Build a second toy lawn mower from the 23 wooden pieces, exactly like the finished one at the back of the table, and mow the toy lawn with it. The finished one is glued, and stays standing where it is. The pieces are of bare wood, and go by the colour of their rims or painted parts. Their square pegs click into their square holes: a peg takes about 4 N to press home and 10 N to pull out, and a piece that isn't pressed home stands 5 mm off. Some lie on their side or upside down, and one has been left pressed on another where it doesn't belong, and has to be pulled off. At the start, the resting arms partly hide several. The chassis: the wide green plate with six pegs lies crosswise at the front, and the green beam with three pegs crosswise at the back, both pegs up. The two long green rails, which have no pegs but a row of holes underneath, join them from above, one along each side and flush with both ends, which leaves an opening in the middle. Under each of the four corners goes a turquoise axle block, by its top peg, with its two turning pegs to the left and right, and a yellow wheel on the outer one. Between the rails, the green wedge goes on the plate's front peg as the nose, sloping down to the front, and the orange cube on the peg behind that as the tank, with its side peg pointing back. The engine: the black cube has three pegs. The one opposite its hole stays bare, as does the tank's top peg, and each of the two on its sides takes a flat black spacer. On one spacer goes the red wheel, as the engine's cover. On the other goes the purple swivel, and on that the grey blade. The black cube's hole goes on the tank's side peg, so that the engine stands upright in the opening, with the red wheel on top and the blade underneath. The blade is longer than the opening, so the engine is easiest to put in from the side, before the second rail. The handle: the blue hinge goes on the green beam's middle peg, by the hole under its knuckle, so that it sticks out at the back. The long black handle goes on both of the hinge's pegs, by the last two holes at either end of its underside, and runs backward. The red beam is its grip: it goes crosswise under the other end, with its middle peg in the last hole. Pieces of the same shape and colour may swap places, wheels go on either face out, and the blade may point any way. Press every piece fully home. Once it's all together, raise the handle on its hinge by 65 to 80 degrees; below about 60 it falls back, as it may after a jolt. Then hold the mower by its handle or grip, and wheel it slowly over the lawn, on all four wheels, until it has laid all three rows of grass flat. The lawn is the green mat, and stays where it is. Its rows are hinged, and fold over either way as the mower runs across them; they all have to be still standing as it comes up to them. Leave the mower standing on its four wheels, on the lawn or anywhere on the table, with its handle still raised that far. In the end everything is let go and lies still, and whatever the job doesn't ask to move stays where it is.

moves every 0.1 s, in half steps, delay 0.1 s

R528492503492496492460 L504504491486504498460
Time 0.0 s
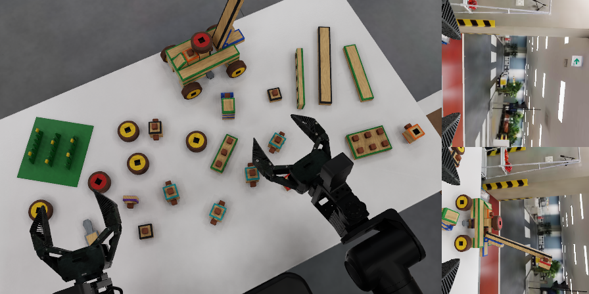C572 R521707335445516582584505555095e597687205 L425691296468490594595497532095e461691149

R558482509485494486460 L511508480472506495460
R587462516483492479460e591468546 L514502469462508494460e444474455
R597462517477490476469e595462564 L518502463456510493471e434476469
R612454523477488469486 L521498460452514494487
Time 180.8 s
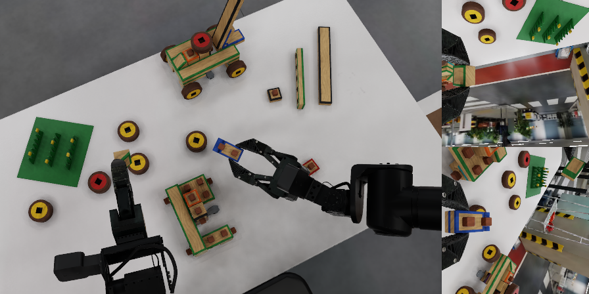C572 R510729321427544552550483585031e623651267 L447700308474537589502408539031e433688176

R573582496462518503490
R537582501479512501490
R509552496491504502490
R503522495
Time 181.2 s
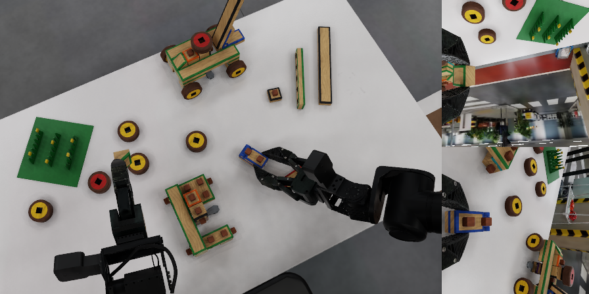C572 R520743320430552549557500582031e625651265 L447700308474537589502408539031e433688176

hold
hold
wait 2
R502502500500500500517
R500500500500500500517
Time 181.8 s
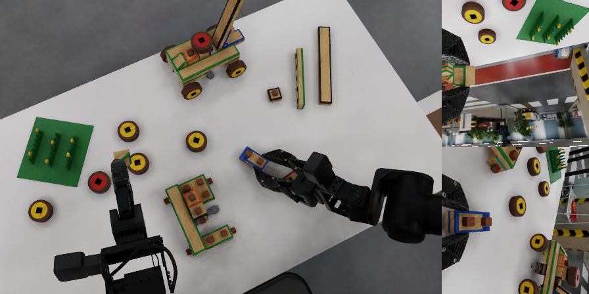C572 R520743320430552549557500582031e625652265 L447700308474537589502408539031e433688176

R500500500500500500515
R500500498500500500508
R508494494
R515488489
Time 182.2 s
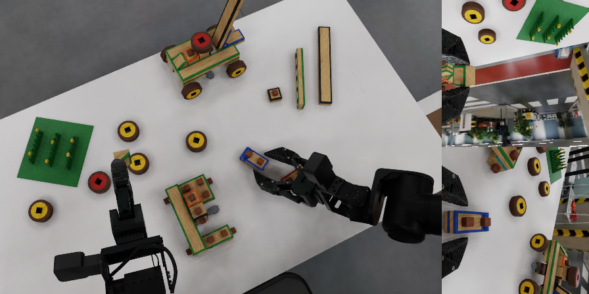C572 R520743320430552549557500582046e626650265 L447700308474537589502408539031e433688176

R532480481
R542472474
R532482481
R512496493
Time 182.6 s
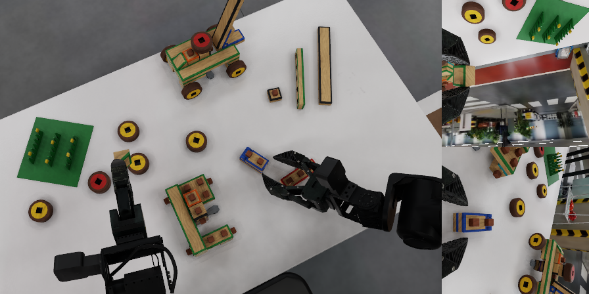C572 R526738316430552549557500582047e629646263 L447700308474537589502408539031e433688176

hold
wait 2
R501484527500512500500 L502470507517500515490
R501466552500524500500 L506438516534502527490
R497448576501532502500 L515412520542504536490
